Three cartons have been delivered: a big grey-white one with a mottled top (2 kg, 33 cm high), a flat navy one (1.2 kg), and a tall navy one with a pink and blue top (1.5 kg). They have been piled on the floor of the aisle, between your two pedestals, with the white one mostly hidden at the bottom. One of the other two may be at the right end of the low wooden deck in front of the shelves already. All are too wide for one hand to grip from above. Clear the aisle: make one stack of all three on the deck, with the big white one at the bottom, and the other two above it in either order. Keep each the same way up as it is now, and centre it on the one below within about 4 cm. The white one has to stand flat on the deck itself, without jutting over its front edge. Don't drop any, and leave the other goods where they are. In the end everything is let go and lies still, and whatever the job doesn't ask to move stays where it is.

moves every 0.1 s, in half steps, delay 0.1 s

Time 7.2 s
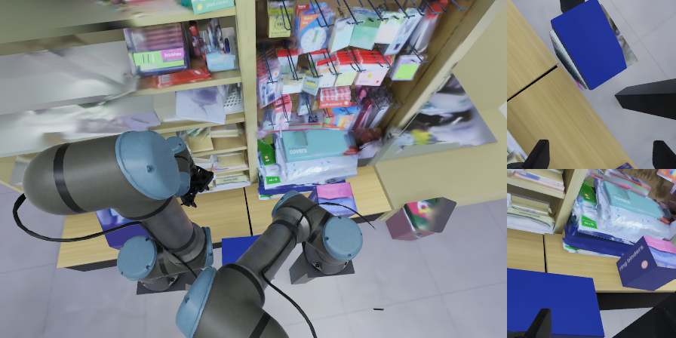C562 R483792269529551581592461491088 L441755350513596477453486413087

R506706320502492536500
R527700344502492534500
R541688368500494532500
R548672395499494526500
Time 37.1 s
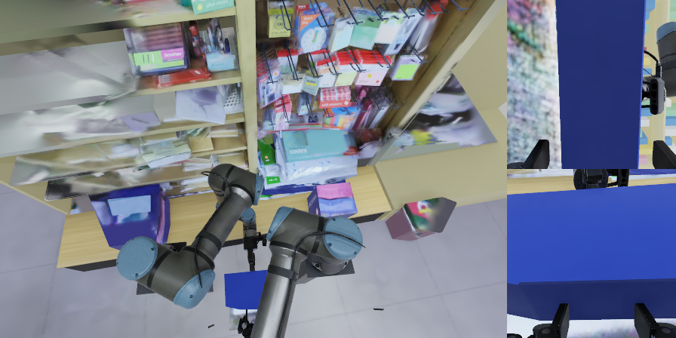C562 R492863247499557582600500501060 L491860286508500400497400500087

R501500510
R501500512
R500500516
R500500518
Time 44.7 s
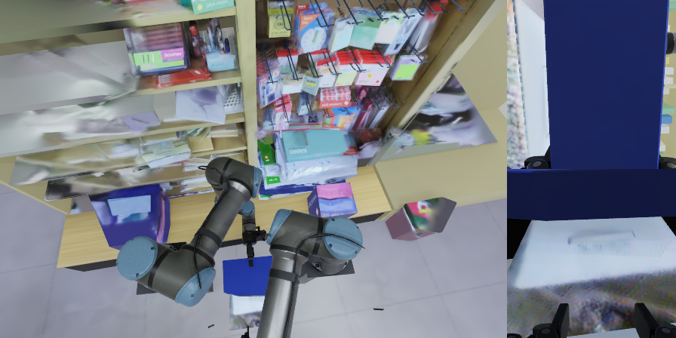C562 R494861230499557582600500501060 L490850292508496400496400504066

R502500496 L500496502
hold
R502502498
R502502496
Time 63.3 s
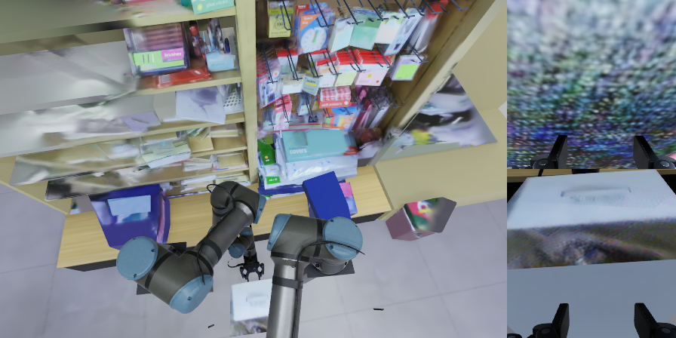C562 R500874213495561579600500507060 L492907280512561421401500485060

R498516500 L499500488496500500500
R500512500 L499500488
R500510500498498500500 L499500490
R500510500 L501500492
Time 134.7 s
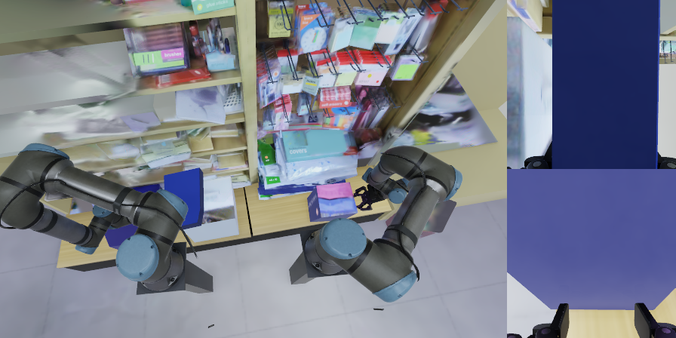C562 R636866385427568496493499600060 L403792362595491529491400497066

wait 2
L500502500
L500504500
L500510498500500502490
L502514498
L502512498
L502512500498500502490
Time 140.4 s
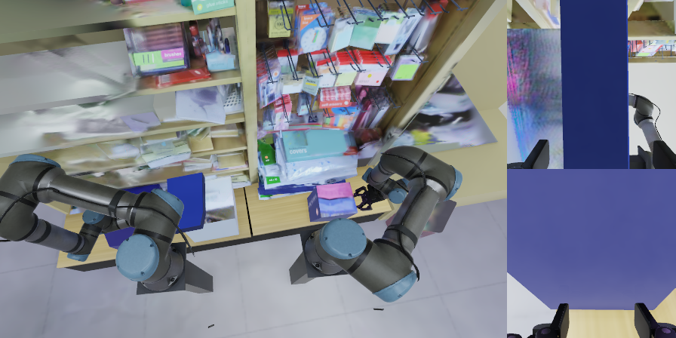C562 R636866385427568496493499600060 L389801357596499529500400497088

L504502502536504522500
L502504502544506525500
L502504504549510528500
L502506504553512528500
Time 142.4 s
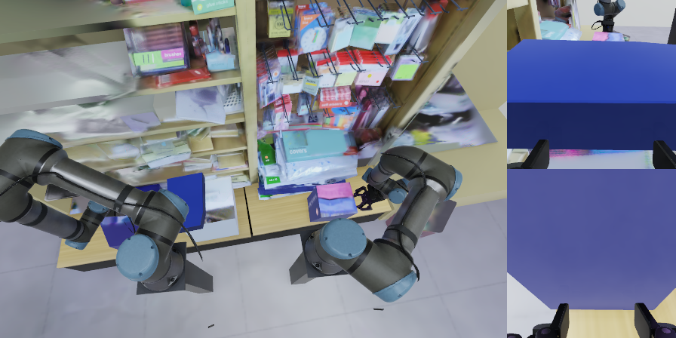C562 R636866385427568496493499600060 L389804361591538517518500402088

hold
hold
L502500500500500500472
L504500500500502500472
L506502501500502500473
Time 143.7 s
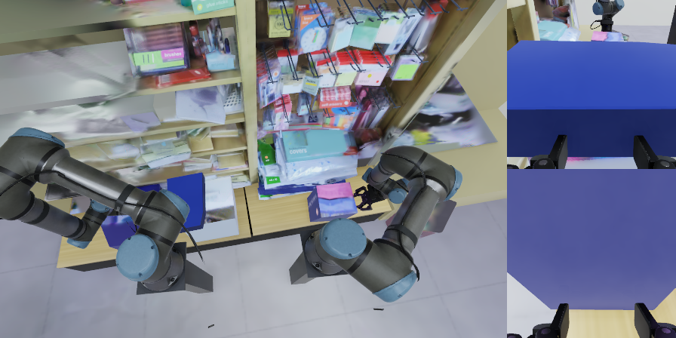C562 R636866385427568496493499600060 L391804361591538516517500401060

L508500501
L508500501
L510500501
L510500499
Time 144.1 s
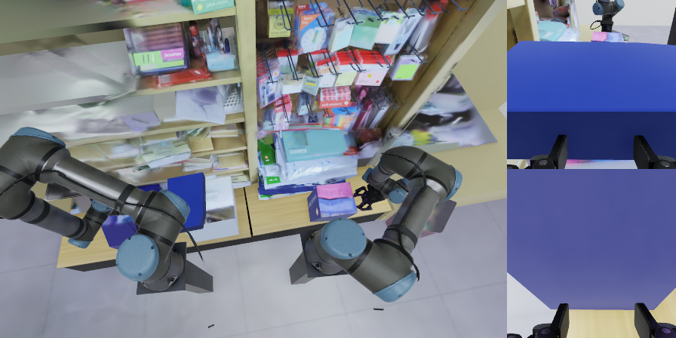C562 R636866385427568496493499600060 L392804361591538516517500401060

L512500501
L512500501
L516500502
L520500502
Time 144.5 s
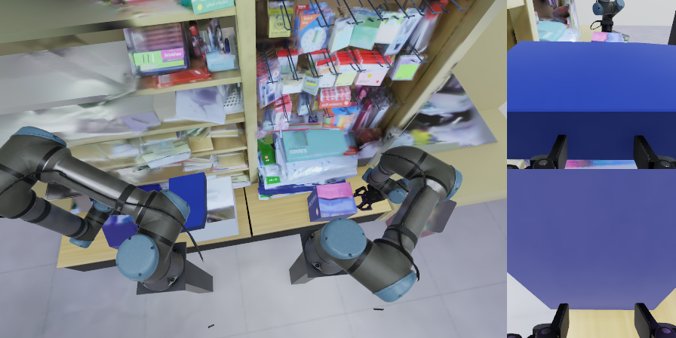C562 R636866385427568496493499600060 L394804362591538516517500401060

L524500503
L526500503
L528500503
L530500503
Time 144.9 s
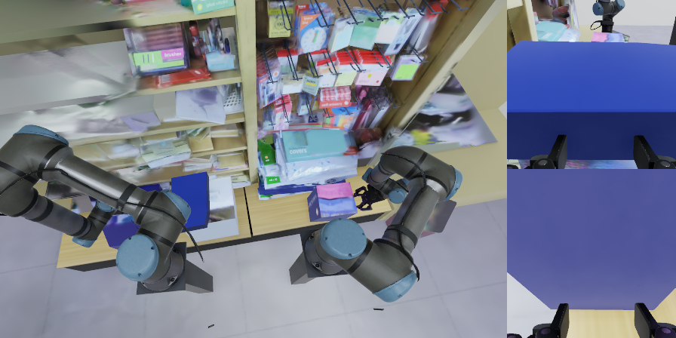C562 R636866385427568496493499600060 L397804362591538516517501401060

L532500503
L532500503
L532500503
L522500500
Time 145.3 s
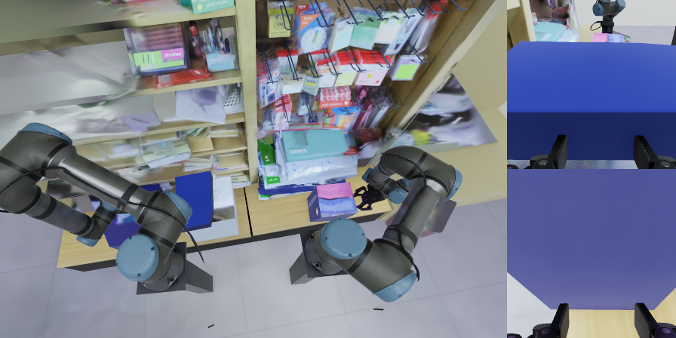C562 R636866385427568496493499600060 L402804363591538516517501401060

L520500500
L520500500
L522500502
L520502500
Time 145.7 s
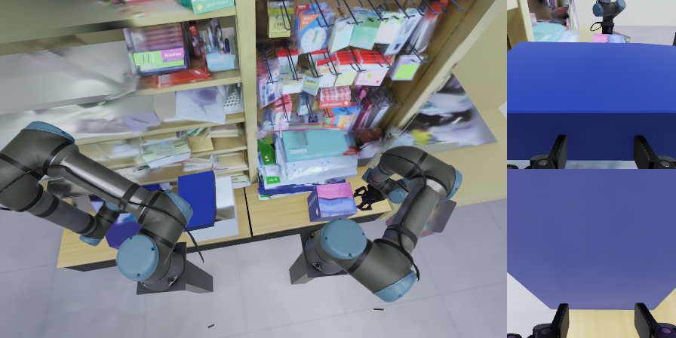C562 R636866385427568496493499600060 L405803364591538516517501401060

L518502500
L518500500
L516500502
L516500502
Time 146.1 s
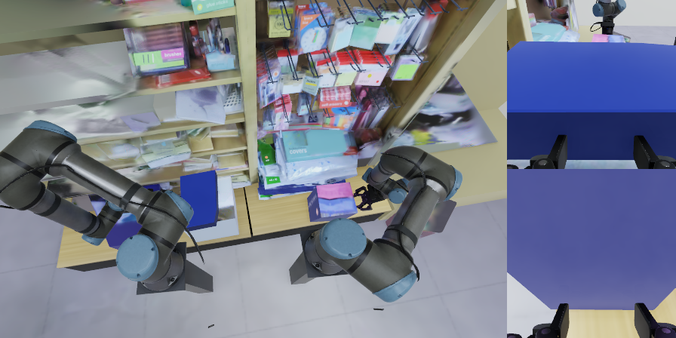C562 R636866385427568496493499600060 L408803364591538516517501401060

L514500500
L514500500
L514500500
L514502500
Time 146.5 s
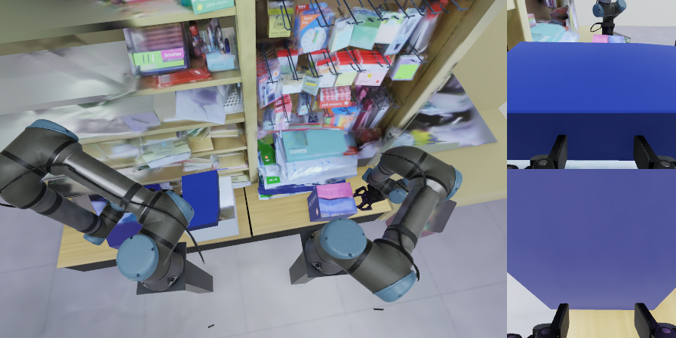C562 R636866385427568496493499600060 L410803365591538516517501401060

L510500499
L508500499
L510500499
L510500499
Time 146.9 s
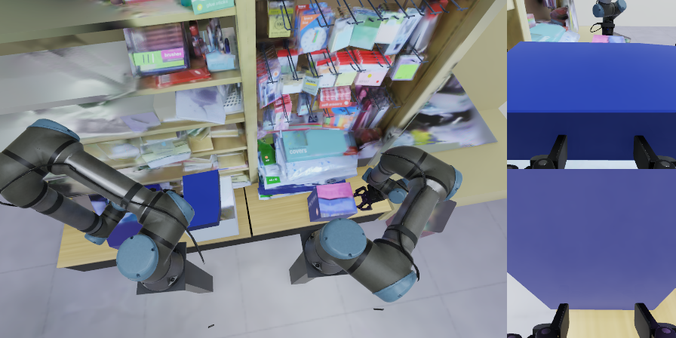C562 R636866385427568496493499600060 L411803365591538516517501401060

L510500499
L508500499
L510500499
L508502501
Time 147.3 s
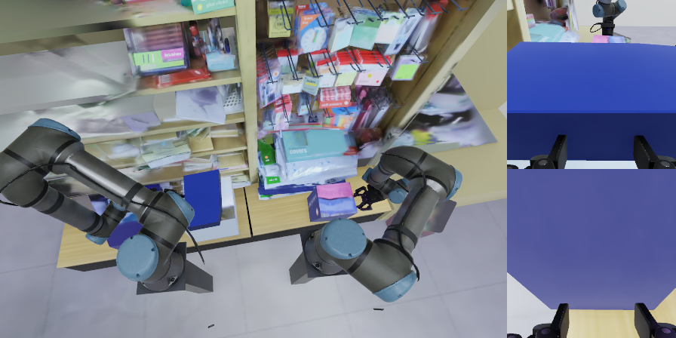C562 R636866385427568496493499600060 L412803365591538516517501401060

L508502499
L508502499
L508500499
L508500499
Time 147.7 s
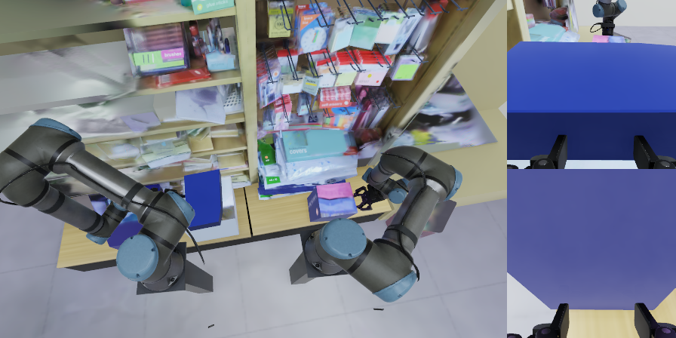C562 R636866385427568496493499600060 L413803365591538516517501401060

L508500499
L508500499
L508500499
L506500499
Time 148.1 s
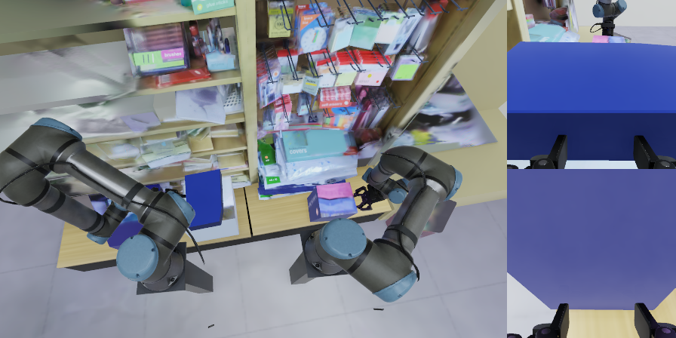C562 R636866385427568496493499600060 L414803365591538516517501401060

L504502498
L504502498
hold
hold
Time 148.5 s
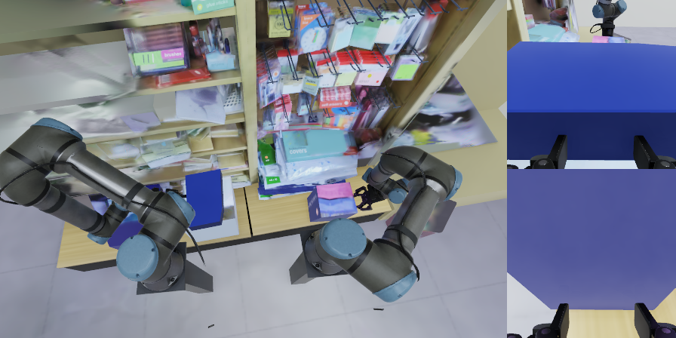C562 R636866385427568496493499600060 L414803365591538516517500401060

hold
L496494502498500502500
L485480506493500509500
L472458515488500519500
L459436522485498530500
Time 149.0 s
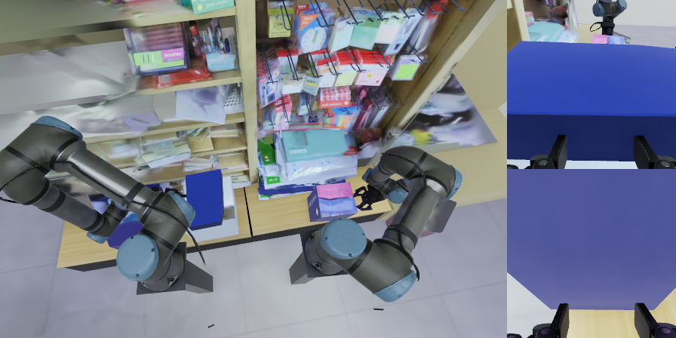C562 R636866385427568496493499600060 L413801365590541515517498401060

L455418525482496538500
L455406525481492544500
L459400526483488546500
L465400524485484545500
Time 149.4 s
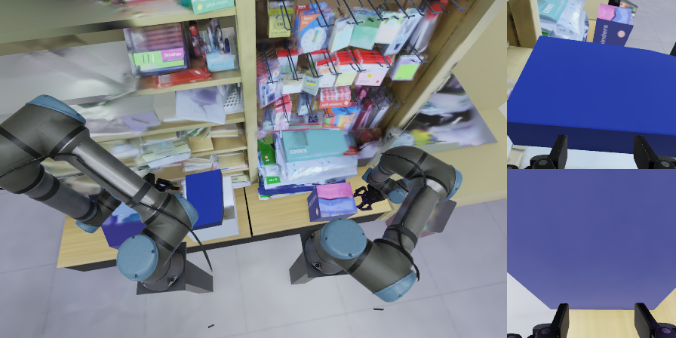C562 R636866385427568496493499600060 L406787370577563511522491403060

L474404521489482541500
L482416516494482536500
L489432513497484530500
L493458507498490518500
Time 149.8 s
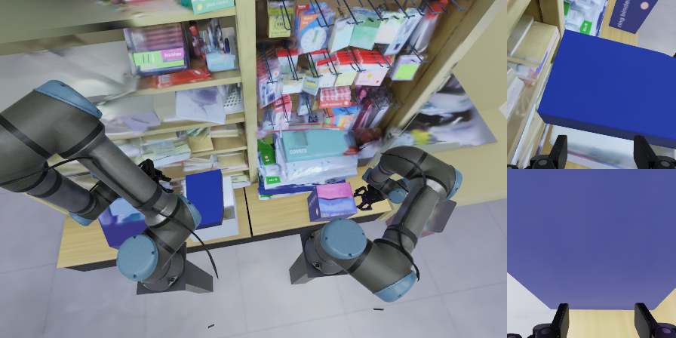C562 R636866385427568496493499600060 L402770373558580514534491406060

L496480504499496508500
L498494502
hold
hold
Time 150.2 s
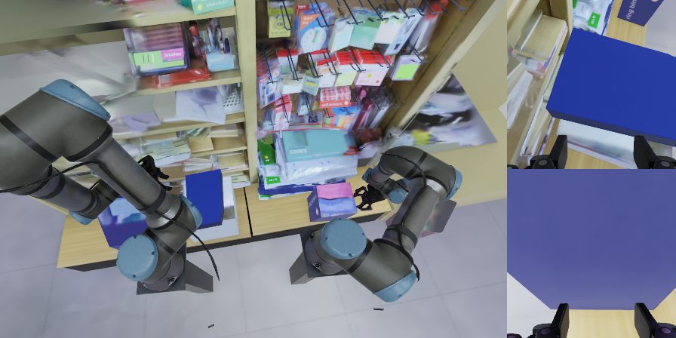C562 R636866385427568496493499600060 L401766374553584515538493408060

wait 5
L504502504
L523508515496502500500
L553518528492504499500
L586528540486506498500
L616536545484508498500
L644544546482510498500
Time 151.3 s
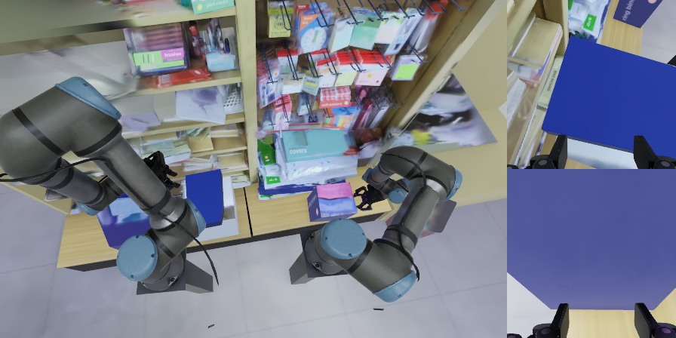C562 R636866385427568496493499600060 L412769379553584509535488407060

L671550537480512498500
L691556523478512500500
L705560504475512503500
L711564485477512506500
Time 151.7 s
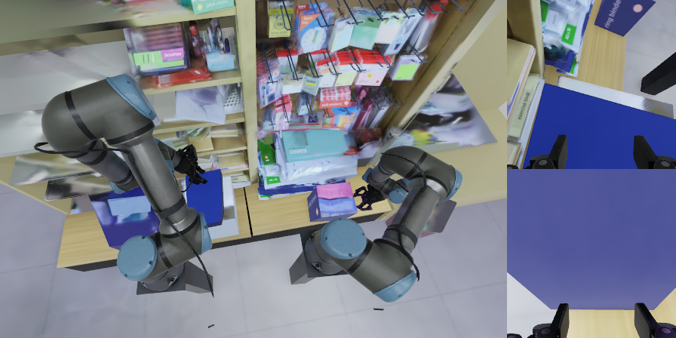C562 R636866385427568496493499600060 L443778386554584494528475407060

L707564464479512506500
L693562447481512506500
L672556436483510506500
L642550435485508506500
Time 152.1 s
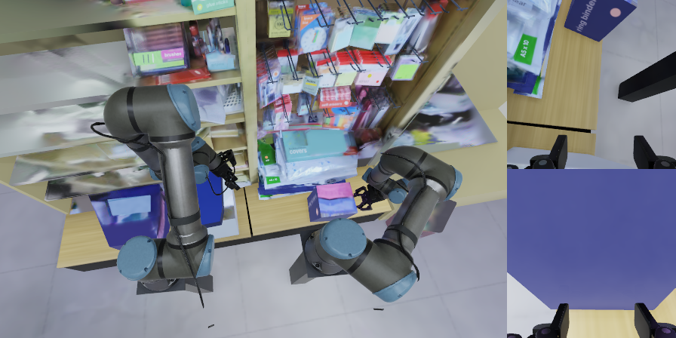C562 R636866385427568496493499600060 L480790379549585479523465409060

L607538441489506505500
L565524461494504503500
L528512481
L507504495
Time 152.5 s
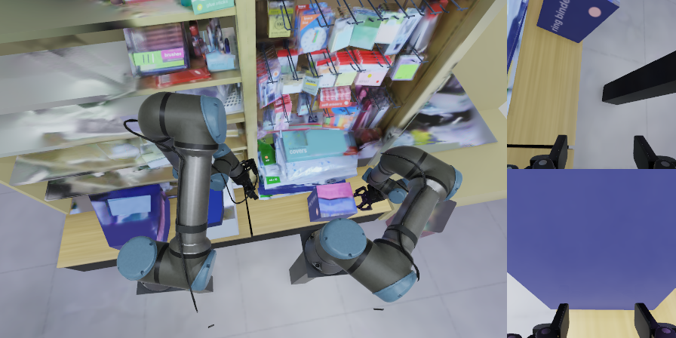C562 R636866385427568496493499600060 L498796370546585473521460411060

hold
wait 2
L507508507
L531530530506502501500
L566560560516504500500
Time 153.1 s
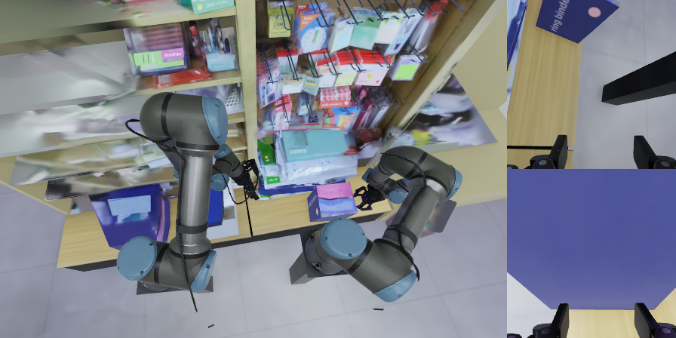C562 R636866385427568496493499600060 L499797371546585473520460411060

L606588580525506497500
L638608584529508493500
L667622573531508491500
L686630551532510487500
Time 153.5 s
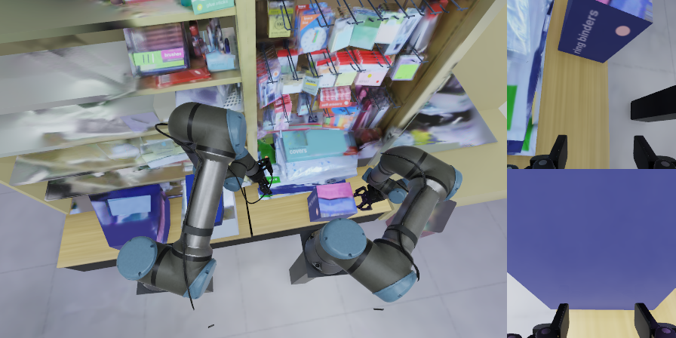C562 R636866385427568496493499600060 L519812385547587484516474405060

L693628521532510483500
L686622488528510479500
L667608462526508479500
L638590449520508480500
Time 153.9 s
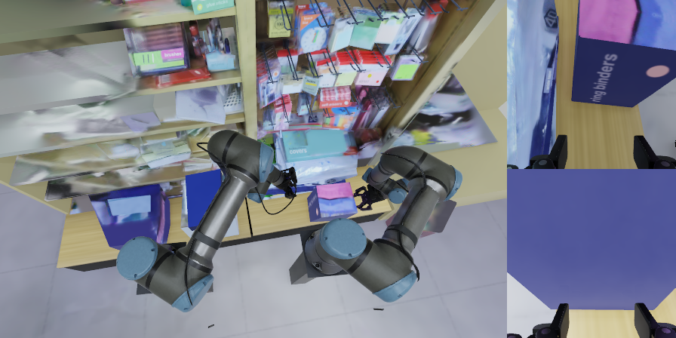C562 R636866385427568496493499600060 L554835389556583499508493401060

L602568447516508486500
L562542463509504491500
L526520481
L505506494
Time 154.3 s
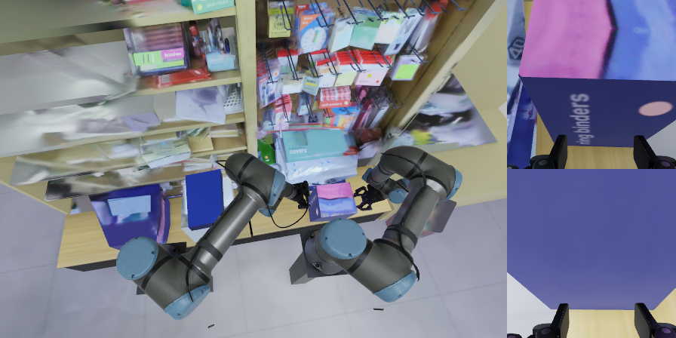C562 R636866385427568496493499600060 L571846381563577504504501400060

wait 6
R498500500
R496502500
R490502499 L502502500
R486502500 L502500500500502500500
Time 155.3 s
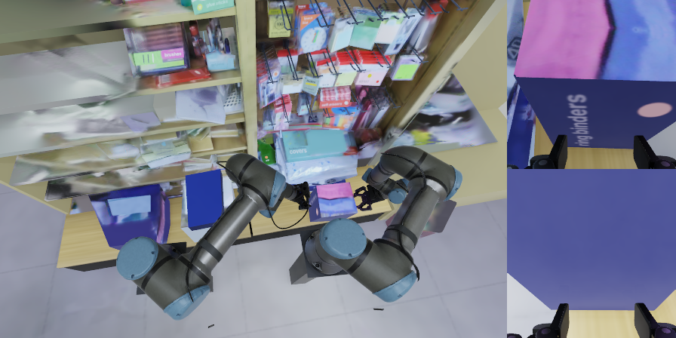C562 R636866385427568496493499600060 L571846380563577504504501400060

R480504500 L504500502
R480504502 L504498502
R486502500 L504498504
R488502499 L502498504
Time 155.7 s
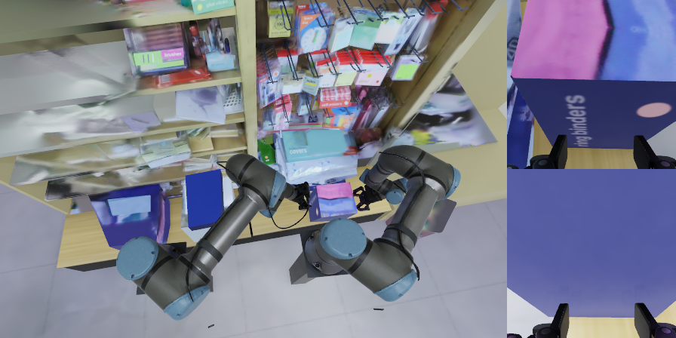C562 R632866385427568496493499600060 L572847380563577503503501400060

R488502499 L502498504
R488500501
R490500501
R492500501
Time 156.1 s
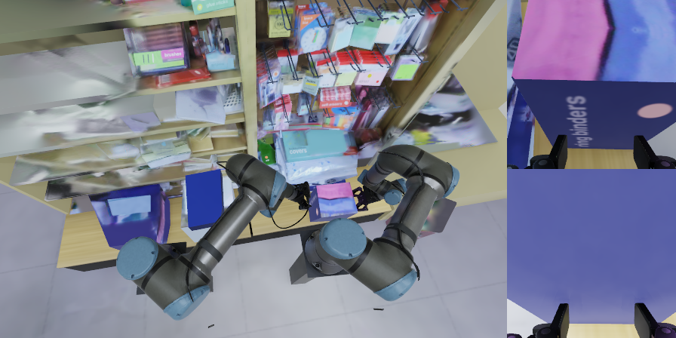C562 R630867384427568496493499600060 L572847381563577503503501400060

R494500501
R494498501
R494498501
R492498501
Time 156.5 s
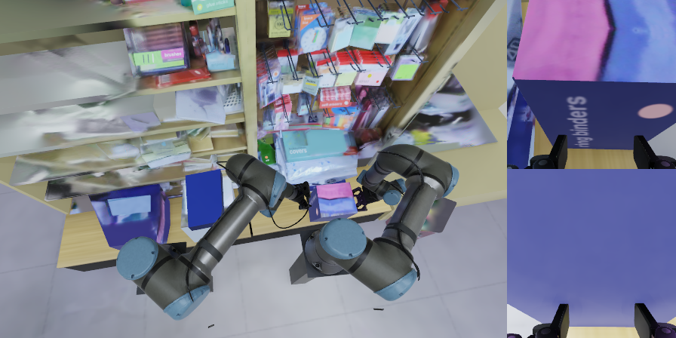C562 R629867384427568496493499600060 L572847381563577503504501400060

R492498501
R492498501
R492498501
R490498501
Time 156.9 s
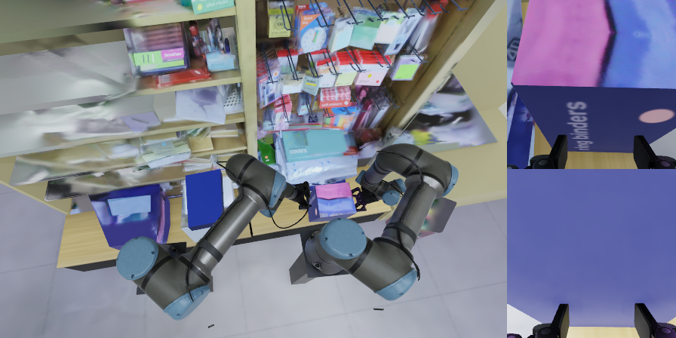C562 R628867384427568496493499600060 L572847381563577503504501400060

R490498501
R490498501
R494498503
R494498503
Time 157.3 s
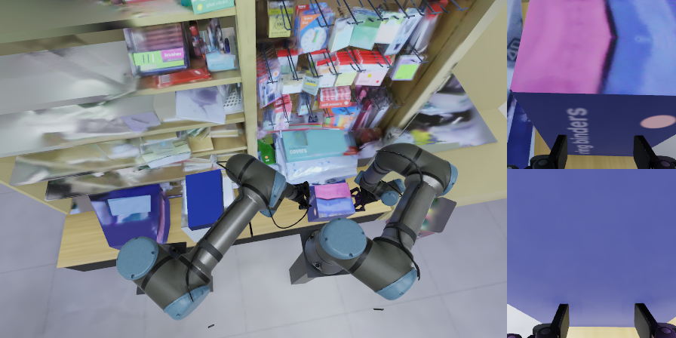C562 R626867384427568496493499600060 L572847381563577503504501400060

R494498503
R492498501
R492498501
R494498501
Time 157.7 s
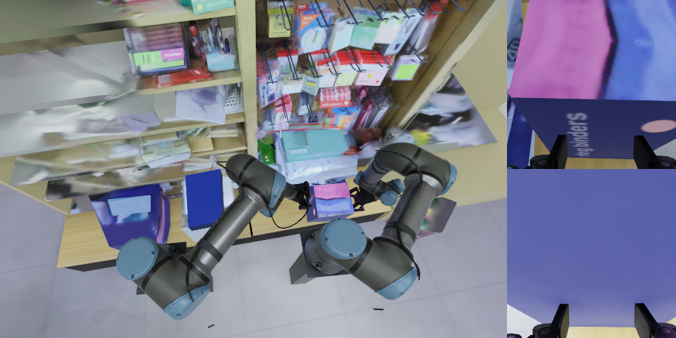C562 R625867384427568496493499600060 L572847381563577503504501400060

R496498502
R496498502
R494498501
R494498501
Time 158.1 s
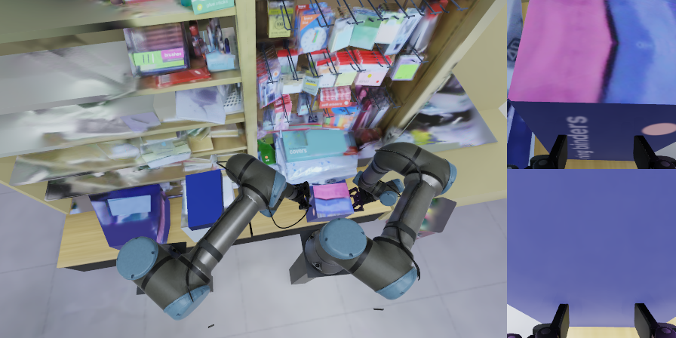C562 R625867384427568496493499600060 L572847381563577503504501400060

R494498501
R494498501
R494498501
R494498501
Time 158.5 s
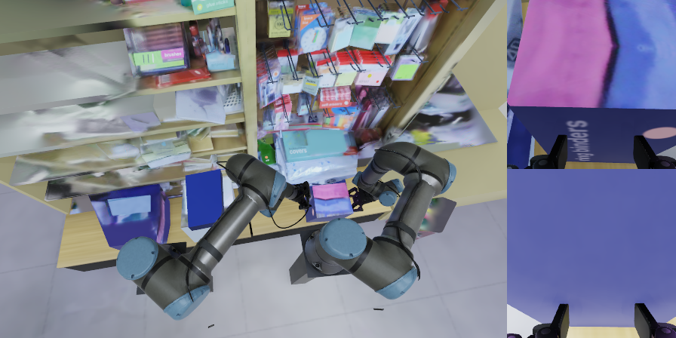C562 R624867384427568496493499600060 L572847381563577503504501400060

R496498502
R496498502
hold
hold
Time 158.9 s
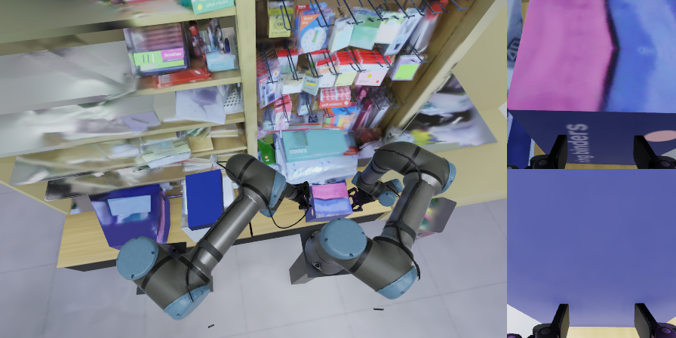C562 R623867384427568496493499600060 L572846381563577503504501400060

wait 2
L502500498
L504500498
L506500499
R502500500 L508502499
L506502497498502500500
L506502497
L505502494
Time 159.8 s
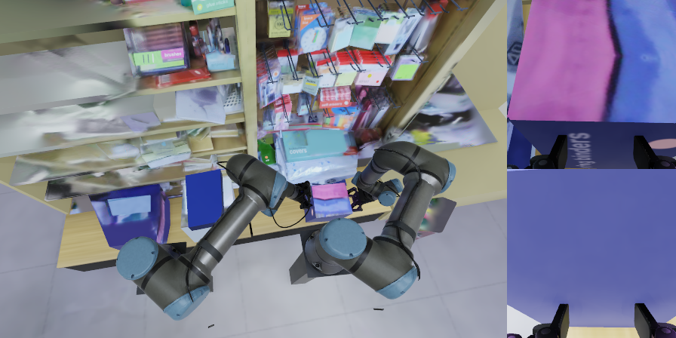C562 R623867384427568496493499600060 L574846381564577503503501400060

L506500499
R502500498 L506500497
L508498497
R502500498 L510496497
